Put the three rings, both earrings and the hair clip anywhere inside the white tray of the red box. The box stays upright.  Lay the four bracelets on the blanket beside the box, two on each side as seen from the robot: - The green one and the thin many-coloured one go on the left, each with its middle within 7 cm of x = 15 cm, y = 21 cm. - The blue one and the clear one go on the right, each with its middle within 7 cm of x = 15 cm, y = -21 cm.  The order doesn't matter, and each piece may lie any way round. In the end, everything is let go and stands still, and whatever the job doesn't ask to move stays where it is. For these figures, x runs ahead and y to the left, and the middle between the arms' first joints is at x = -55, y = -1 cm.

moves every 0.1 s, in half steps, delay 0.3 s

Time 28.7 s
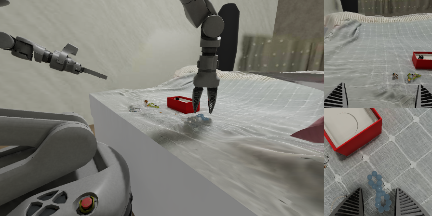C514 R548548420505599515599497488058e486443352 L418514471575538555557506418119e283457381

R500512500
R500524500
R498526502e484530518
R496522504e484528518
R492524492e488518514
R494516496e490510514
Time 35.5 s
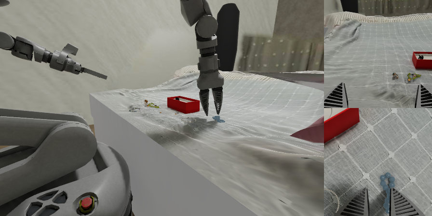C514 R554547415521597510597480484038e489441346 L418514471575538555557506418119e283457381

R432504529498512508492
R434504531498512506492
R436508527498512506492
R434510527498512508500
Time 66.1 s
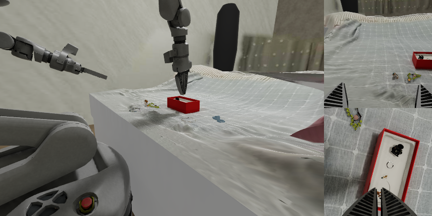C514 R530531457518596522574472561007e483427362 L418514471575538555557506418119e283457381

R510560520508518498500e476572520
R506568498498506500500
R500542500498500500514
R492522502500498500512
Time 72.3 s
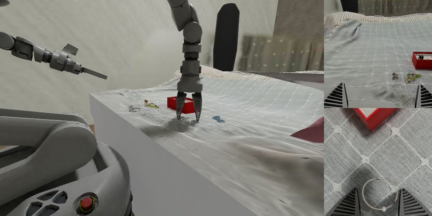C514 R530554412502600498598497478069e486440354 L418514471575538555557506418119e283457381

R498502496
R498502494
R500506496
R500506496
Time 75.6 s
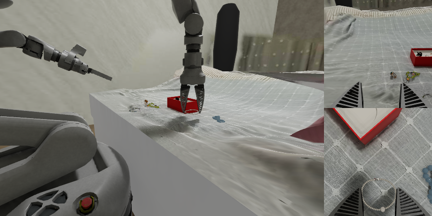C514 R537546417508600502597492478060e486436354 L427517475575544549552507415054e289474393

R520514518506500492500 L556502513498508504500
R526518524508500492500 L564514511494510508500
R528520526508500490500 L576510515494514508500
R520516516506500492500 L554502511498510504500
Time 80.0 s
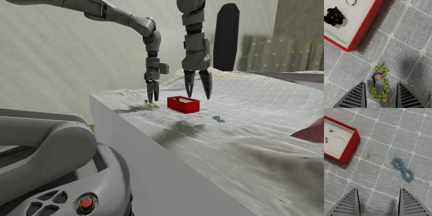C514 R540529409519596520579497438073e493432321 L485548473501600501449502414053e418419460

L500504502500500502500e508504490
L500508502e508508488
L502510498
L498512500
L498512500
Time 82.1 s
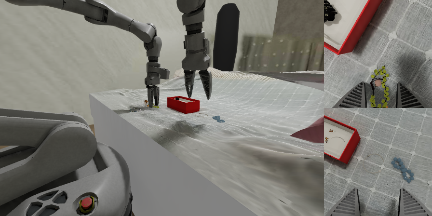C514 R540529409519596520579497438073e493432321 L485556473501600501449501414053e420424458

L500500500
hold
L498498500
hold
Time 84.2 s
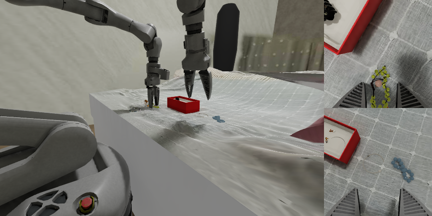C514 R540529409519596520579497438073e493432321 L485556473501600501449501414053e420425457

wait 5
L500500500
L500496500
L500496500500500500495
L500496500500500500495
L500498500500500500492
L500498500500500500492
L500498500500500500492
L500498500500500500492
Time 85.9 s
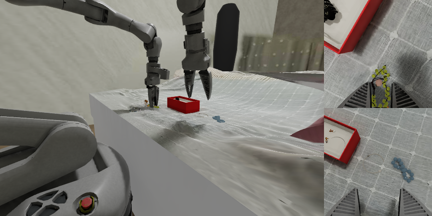C514 R540529409519596520579497438073e493432321 L485556473501600501449502414032e420424458

L500500498500500500492
L500500498500500500495
L500500498500500500495
L500492498500500500506
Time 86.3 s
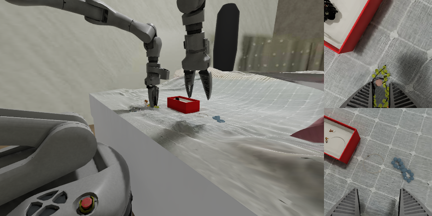C514 R540529409519596520579497438073e493432321 L485556473501600502449502414027e420424458

L500484500
L502470502
L500458500
L500472498
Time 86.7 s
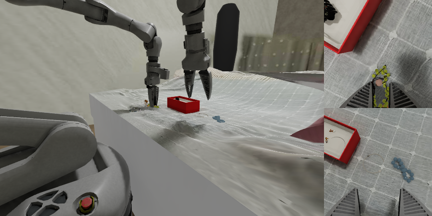C514 R540529409519596520579497438073e493432321 L485554473501600502449502414027e420423458

L500490498
hold
hold
hold
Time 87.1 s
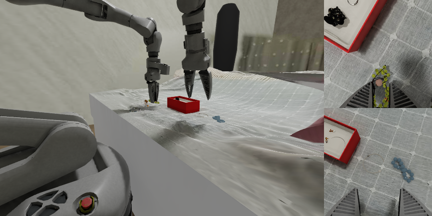C514 R540529409519596520579497438073e493432321 L485549474501600502449503414027e419420459

hold
L502490526500498498500
L503480556502496494500
L505482554504496494500
L505490558506496492500
L507494572508494488500
L507494582508492488500
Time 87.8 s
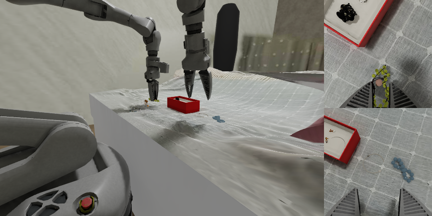C514 R540529409519596520579497438073e493432321 L485547480503600502451503413027e417419462

L503496548504496494500
L505502548506496492500
L507506568508492488500
L503508578508492488500
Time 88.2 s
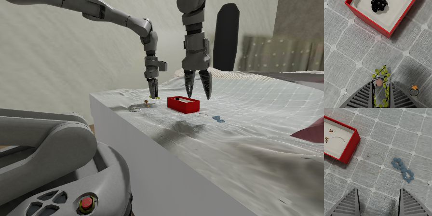C514 R540529409519596520579497438073e493432321 L486546491509599506455509411027e413418467

L499508544504496494500
L501514546504496494500
L507522564506494490500
L503524570508492490500
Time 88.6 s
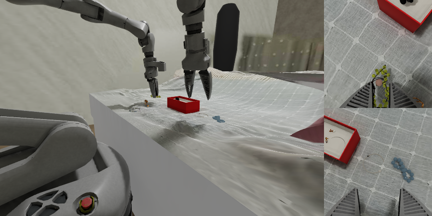C514 R540529409519596520579497438073e493432321 L487547503515598511460516410027e410419471

L499530550506496494500e496534506
L500536534e506538494
L496528516500500502514
L500512504500502502514
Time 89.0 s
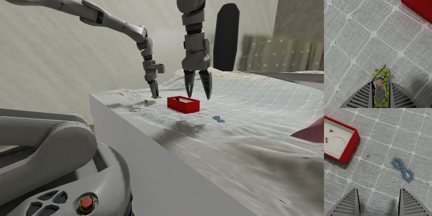C514 R540529409519596520579497438073e493432321 L488550513520597515465522409027e409423472

L504504502502502500509
hold
L500502504
hold
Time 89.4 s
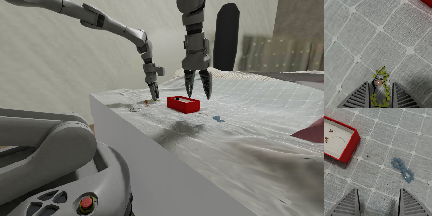C514 R540529409519596520579497438073e493432321 L488554515519597515465521409040e410426471

hold
L498480502
L498458500
L490432488496492504500
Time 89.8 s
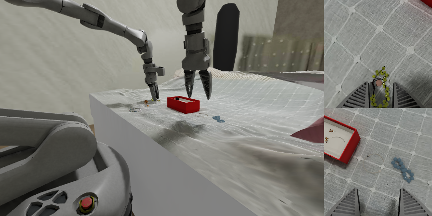C514 R540529409519596520579497438073e493432321 L488554515520597515465521409040e409425472

L482420474492486508500
L475438454488484510507
L469462440488486510507
L471480446492488508500e490486508
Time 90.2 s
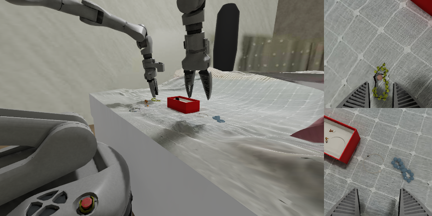C514 R540529409519596520579497438073e493432321 L485543513516598514469519407040e408420473

L469498454492488508500e492500508
L459518450490486510500
L463522452492488510500
L476514472496494506500
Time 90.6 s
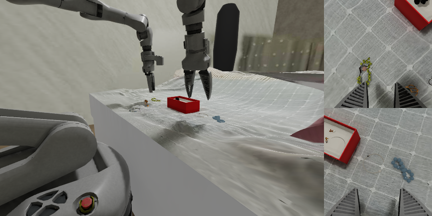C514 R540529409519596520579497438073e493432321 L480538502509599509476510403046e407415473

L484516478496496504500
L484520476494494504500e510500490
L482522478496494506500e512498488
L502506488
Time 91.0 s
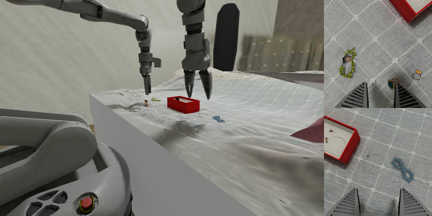C514 R540529409519596520579497438073e493432321 L475541496505600505482506402046e407417473

L498508484498498500500
L490512486496496502500
L490510490e510492488
L492508490e512488486
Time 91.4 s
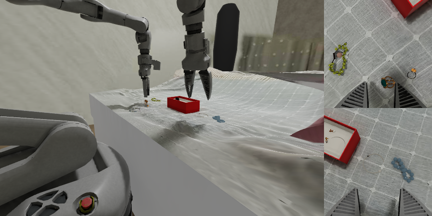C514 R540529409519596520579497438073e493432321 L473544492502600504484504401046e408417472

L512496496500500498500
L506500492
L500502488498498500500
L498502492
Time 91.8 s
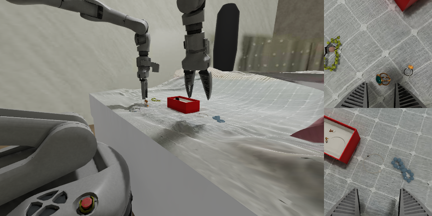C514 R540529409519596520579497438073e493432321 L471547491501600503486503401046e409417471

L496502494e506498494
L498502494e506496492
L508496498
L506496498
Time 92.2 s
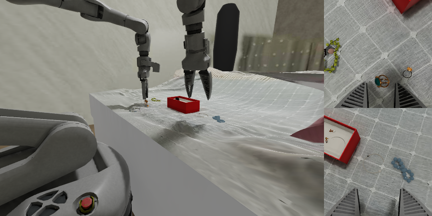C514 R540529409519596520579497438073e493432321 L470548490500600502487502401046e409417471

L504496498
hold
hold
hold
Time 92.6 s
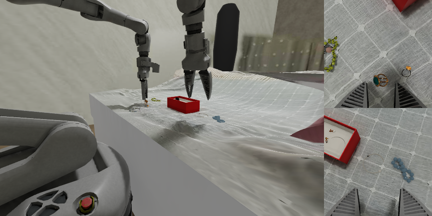C514 R540529409519596520579497438073e493432321 L471547490500600502486502401046e410416470

hold
hold
L502516498
L502534498
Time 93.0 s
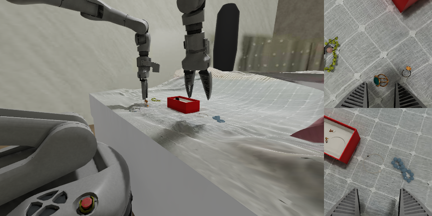C514 R540529409519596520579497438073e493432321 L471547490500600502487502401046e410417470

L498540498
L496536500e516520484
L496524502e514512486
L508508500
L504504502500500500460
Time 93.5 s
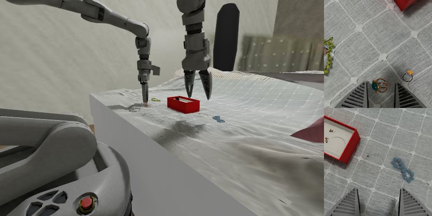C514 R540529409519596520579497438073e493432321 L470554490500600502487501401046e412419469

L500504502500500502460
L498504502500502502472
L498502502502502500473
L498502502502500500472
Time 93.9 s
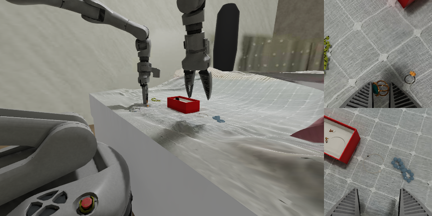C514 R540529409519596520579497438073e493432321 L472555489500600501487501401028e413420467

L496494502
L496486502
L498470502
L498460500
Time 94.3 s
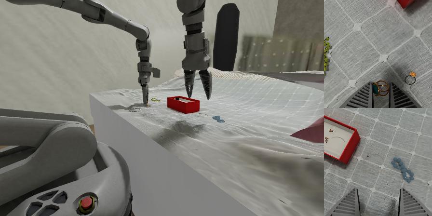C514 R540529409519596520579497438073e493432321 L472554490500600502487502401028e413419467

L498472500
L498488502
hold
hold
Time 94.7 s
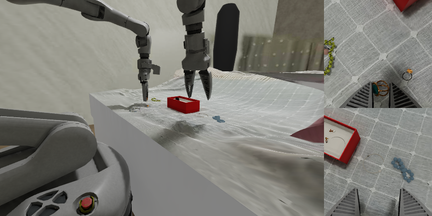C514 R540529409519596520579497438073e493432321 L472549490500600502487502401028e412417467

hold
hold
hold
hold
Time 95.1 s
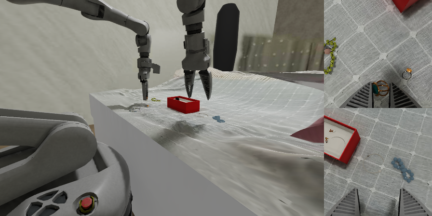C514 R540529409519596520579497438073e493432321 L472548490500600502487502401028e412416467

L526496484500502498490
L550490471
L542492472
L542490472504506494490
L550486471506508488490
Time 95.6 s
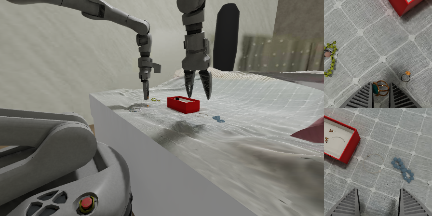C514 R540529409519596520579497438073e493432321 L476547487501600501487501401028e414416466

L554482465504508486490
L558480469504508486490
L562480465504510486490e508484484
L562478463506510486490e510484482
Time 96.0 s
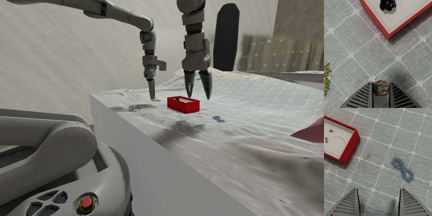C514 R540529409519596520579497438073e493432321 L486544481508600504483506402028e416415462

L568474463506510484490
L564478461504510486490
L562480461504508486490
L566482459506508486490
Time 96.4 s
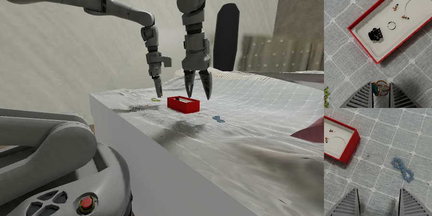C514 R540529409519596520579497438073e493432321 L498540474518598507478511403028e417413460

L564486459506510486490
L563488457504510486490
L562494459504508486490
L566500459506510486490
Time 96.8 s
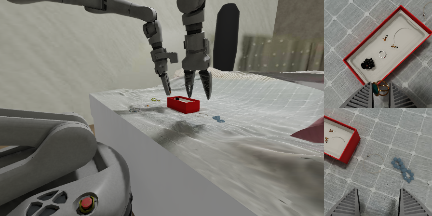C514 R540529409519596520579497438073e493432321 L511536467528596510473517405028e419412457

L566502461506510486490
L560518465504508488490
L556536467504506490490e524548460
L542540468502504494490
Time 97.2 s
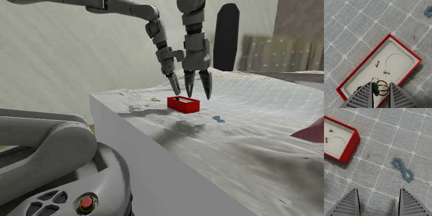C514 R540529409519596520579497438073e493432321 L523535459537592510470523408028e422415452

L520546474
L512544488
L504528494500502500514
L502512494500502500512
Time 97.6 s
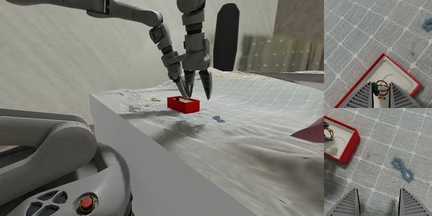C514 R540529409519596520579497438073e493432321 L532542454542590511469526409028e426421446

L504502498500502500511
L502502500
hold
hold
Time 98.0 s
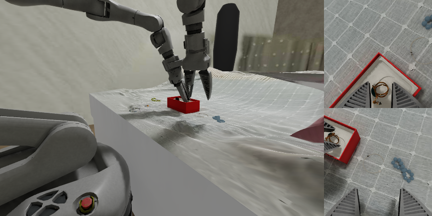C514 R540529409519596520579497438073e493432321 L532545453541590511468525409038e427424443

hold
L496476502
L490452504
L468446518500500502500
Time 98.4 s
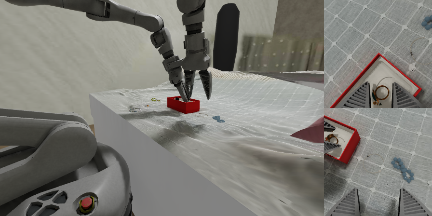C514 R540529409519596520579497438073e493432321 L532545454542590511468526409038e426423444

L448456527500500508500
L444464531500500510500
L440478527498502512496e471476548
L432494527496504514495e471484544
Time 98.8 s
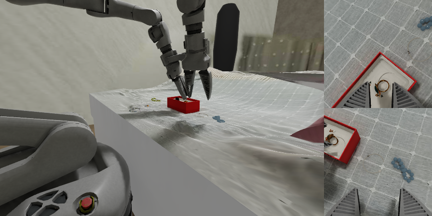C514 R540529409519596520579497438073e493432321 L526537456540591510466525409038e423417451

L426508531498504516500
L432508531498504516500
L434510529498504516500
L436510529498504514500
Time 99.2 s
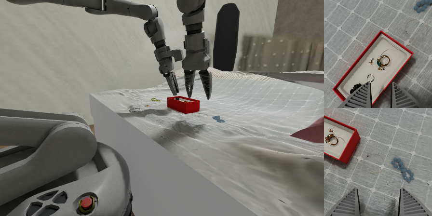C514 R540529409519596520579497438073e493432321 L513535461531595508462520410034e418413459

L438514529498506514500
L436520529498506516500
L440520523498504514500
L444520523498504514500
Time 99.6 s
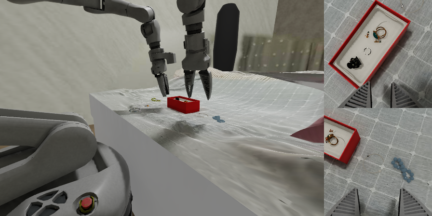C514 R540529409519596520579497438073e493432321 L499539466521598505456514411034e415411462

L444524523498504514500
L450522521498504512500
L468514516498504508500
L476512510498502506500
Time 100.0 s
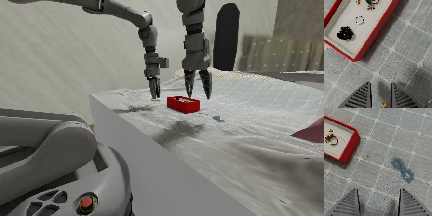C514 R540529409519596520579497438073e493432321 L486544471510599503452507413034e414411464

L478514510
L478516512500500504500
L478516510
L484512506498502502500
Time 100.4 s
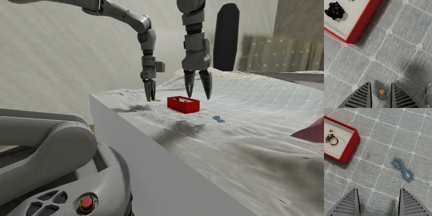C514 R540529409519596520579497438073e493432321 L480547474505600502450504413034e414412465

L488510506
L490506502500500502500
L490506502500500504500
L488506504
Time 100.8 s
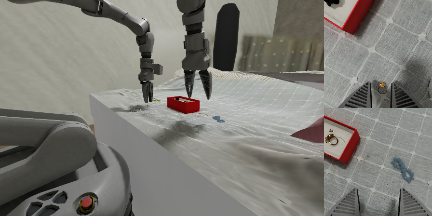C514 R540529409519596520579497438073e493432321 L477550476503600501449503414034e413413466

L490506504
L490506504
L494506504
L498502502
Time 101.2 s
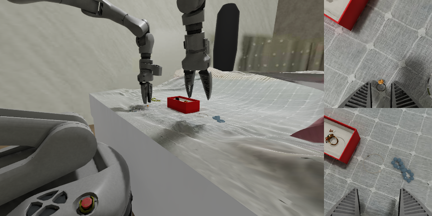C514 R540529409519596520579497438073e493432321 L475551476501600501449502414034e413413466

hold
hold
hold
L502508502500502502500
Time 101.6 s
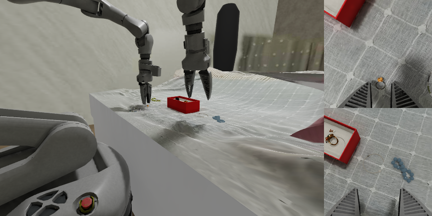C514 R540529409519596520579497438073e493432321 L474552476501600501449502414034e413414467

L502512502
L502512498
L500508498
L500508498
L502510500
L502508500
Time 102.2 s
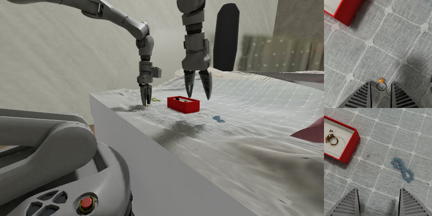C514 R540529409519596520579497438073e493432321 L474554477500600501449501414034e414415466

L500506500500500500492
L500504500500500500492
L502504500
L502504502
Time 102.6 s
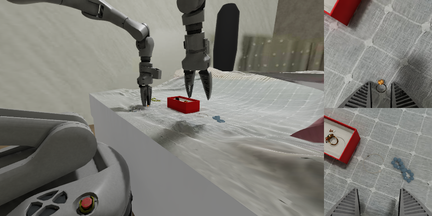C514 R540529409519596520579497438073e493432321 L474555476500600501448501414029e414416466

hold
hold
hold
hold
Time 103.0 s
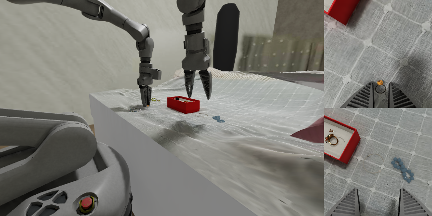C514 R540529409519596520579497438073e493432321 L474556476500600501449501414025e414417465

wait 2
L500502500
L500502500500500500495
L500502500500500500495
L500502498500500500492
L500502498500500500492
L498500496500500500492
L498500496498500500493
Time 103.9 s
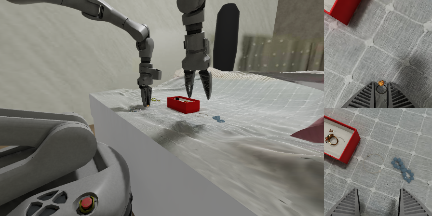C514 R540529409519596520579497438073e493432321 L474556477501600502449502414018e414417465

L498500498498500500495
L498500496498500500495
L498492496500500500506
L498484496
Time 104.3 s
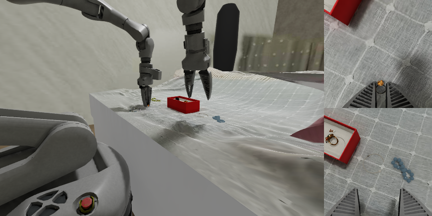C514 R540529409519596520579497438073e493432321 L474556477501600502448502414017e414417466

L500468500
L500456502
L500470498
L500486498
